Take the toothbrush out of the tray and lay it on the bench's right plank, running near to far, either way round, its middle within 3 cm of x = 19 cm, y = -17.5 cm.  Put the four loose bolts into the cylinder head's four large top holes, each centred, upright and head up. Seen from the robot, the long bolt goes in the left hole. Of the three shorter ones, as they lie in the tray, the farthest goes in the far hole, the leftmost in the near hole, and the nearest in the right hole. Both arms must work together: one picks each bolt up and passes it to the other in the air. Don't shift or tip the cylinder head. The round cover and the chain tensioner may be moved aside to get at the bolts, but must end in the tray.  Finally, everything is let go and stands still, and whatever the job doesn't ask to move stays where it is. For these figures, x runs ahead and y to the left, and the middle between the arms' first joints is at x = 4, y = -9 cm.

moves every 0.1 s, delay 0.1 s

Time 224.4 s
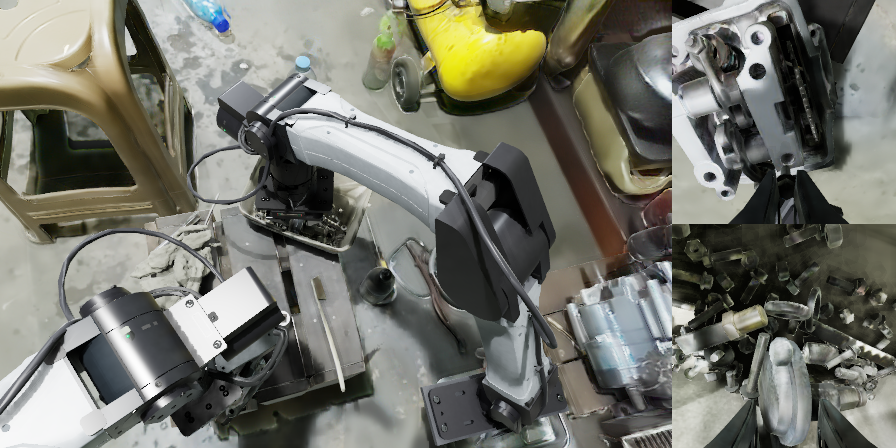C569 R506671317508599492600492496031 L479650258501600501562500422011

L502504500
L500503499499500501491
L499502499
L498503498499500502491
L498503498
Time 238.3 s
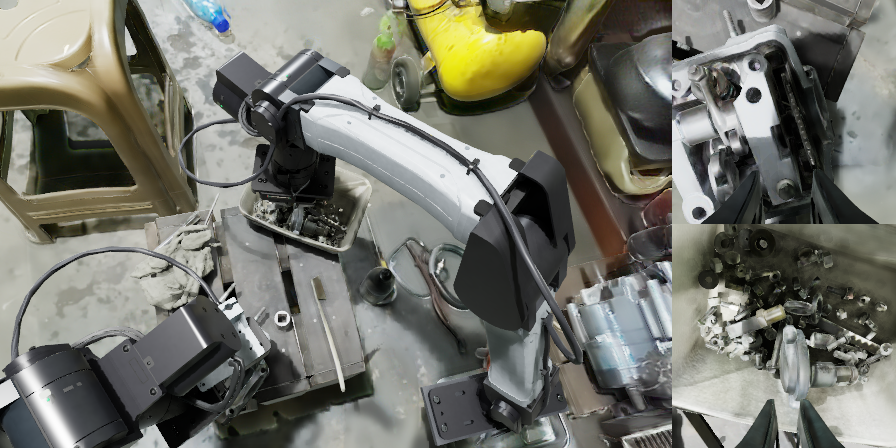C569 R505663318503600499600497494011 L482652260525595518562499421026

R499496499500499502507 L493503495497500503500
R497494500 L493503494497500504500
R497494500 L492503494497500504500
R497494500501500503507 L492503494497500504500
R497494500 L492503494497500504500
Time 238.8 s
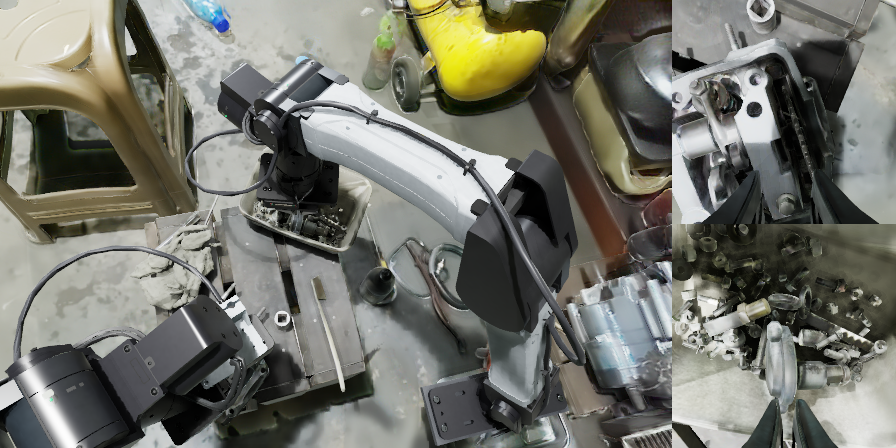C569 R506663318504600498600496494007 L482652260526595519562499421026

R497494500 L492503494497500504500
R498494500501500502507 L493503495497500504500
R498495499 L495502496498500503500
R499497499 L497501498
R499499499499500501507
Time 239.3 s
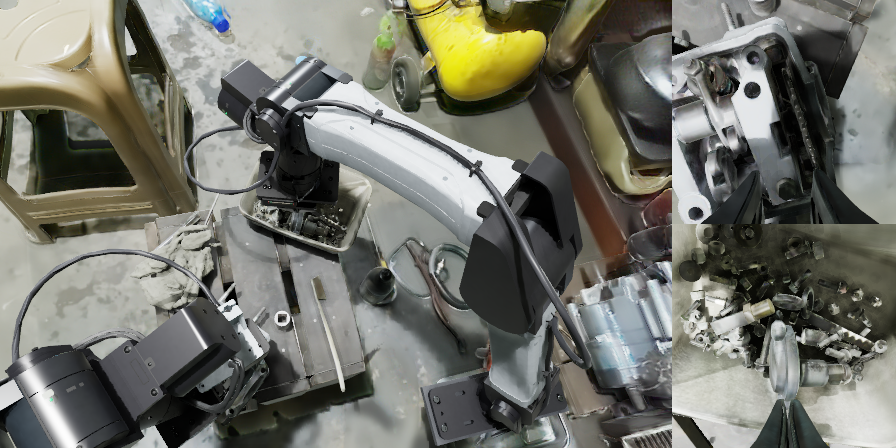C569 R505661318502600500600498494003 L480653258522596516562499421026

hold
L502499501
R500500500500500500507 L502499501
L502499501
L502498501
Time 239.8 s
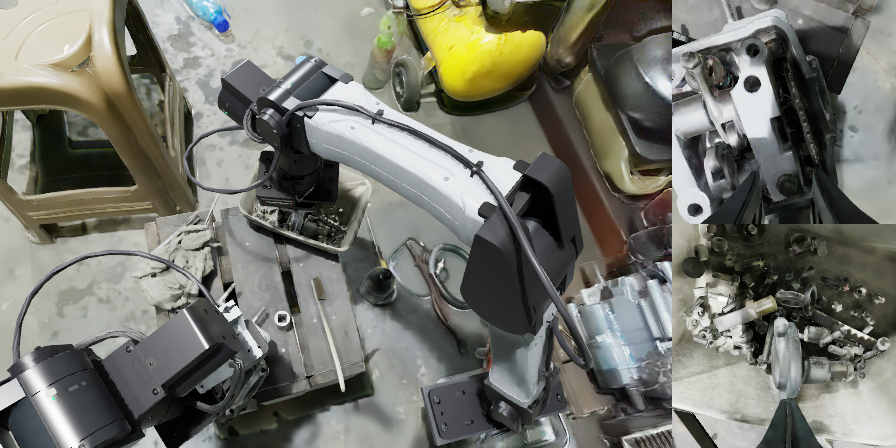C569 R505661318502600499600498494000 L480654258521596515562499421026

L502498501
R500501500500500499532 L498494498499500500500
R501502499500500499532 L495491495498500502500
R501509498498499498517 L497483495498501501500
R502515498497500496500 L499479496498501500500
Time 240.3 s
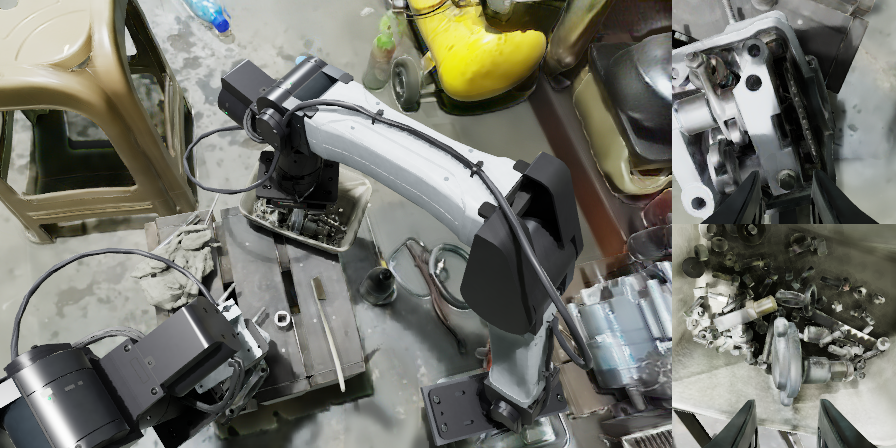C569 R505661318502600499600498494031 L480651258521597515562499421026

R502522498496500495500 L505475513
R503528497495500493500 L509475530497501501500
R503533498494500492500 L516475548499501501500
R503533498494500492500 L519474556500502500500
R503526499495500494500 L513483535500503499500
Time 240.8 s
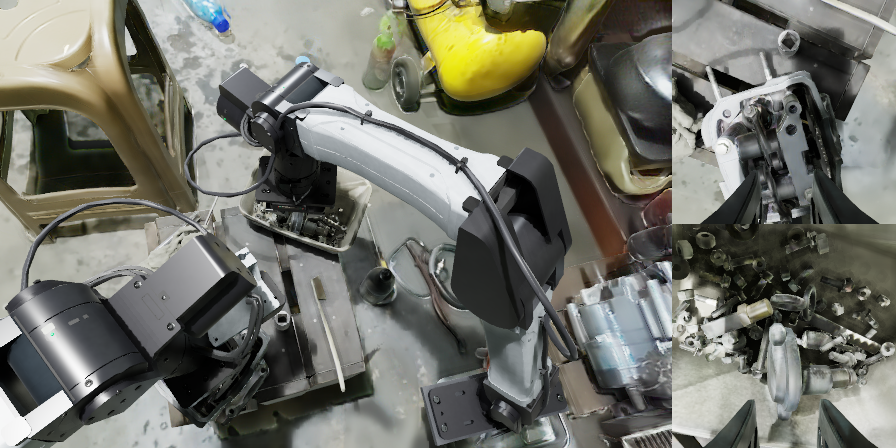C569 R505667317506600495600494495031 L486639273521596517564500423026

R501520500497500496500 L505492514499504499500
R501514500498500497500 L497501496498504500500
R500513500498500497500 L497502494498503500500
R501513500498500497500 L498501495498503500500
R501513500498500497500 L498501496498503500500
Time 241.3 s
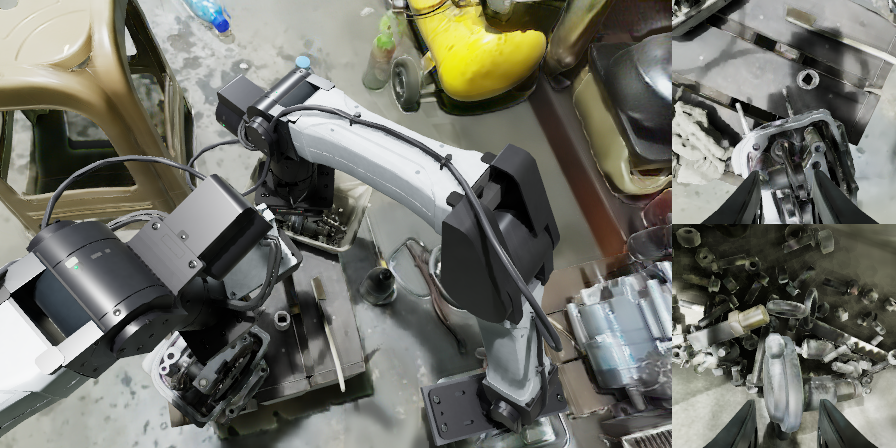C569 R505669317507600494600493495031 L487637277522596518563500422026

R501513500498500497500 L499501496
R501513500498500497500 L499501498
R501511500498500497500
R500506500
hold
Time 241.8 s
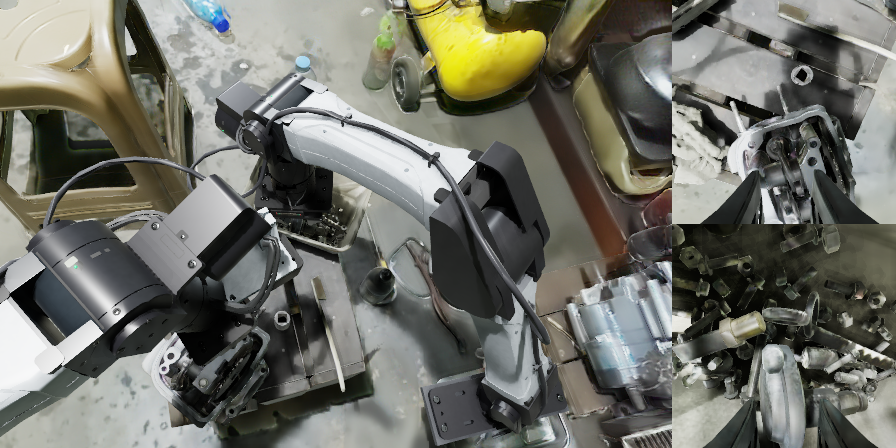C569 R505672317509599493599490495031 L487637277522596516561499421026

hold
hold
hold
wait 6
R501501500500500500495
R501501500500500500495
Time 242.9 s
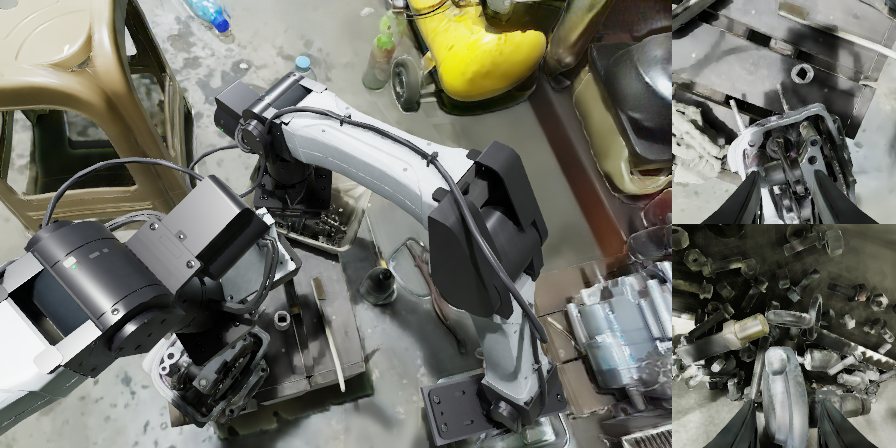C569 R506672317510599492599490495029 L487637276522596515561499421026

R501501500500500500495
R500501499500500500495
R500501499500500500495
R499501500500500500495
R499501500500500501495
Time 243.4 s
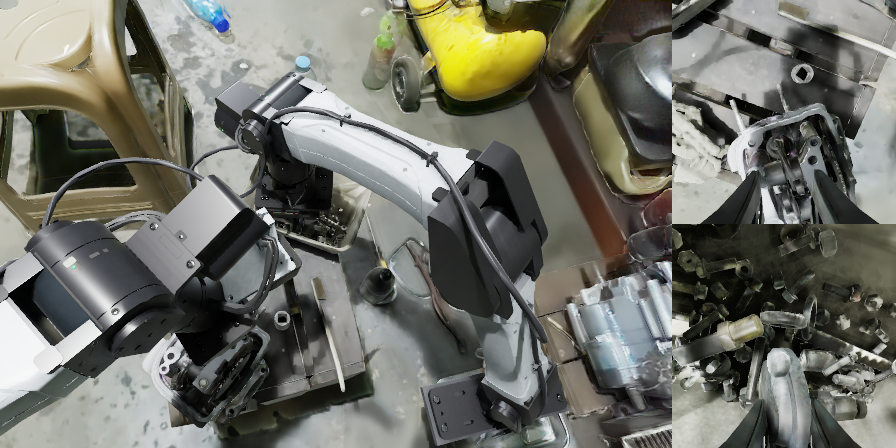C569 R506672317511599493599489495021 L487637276522596515561499421026

R499501500500500501495
R499501500500500501495
R499501500500500501495
R499501499499500501507
hold
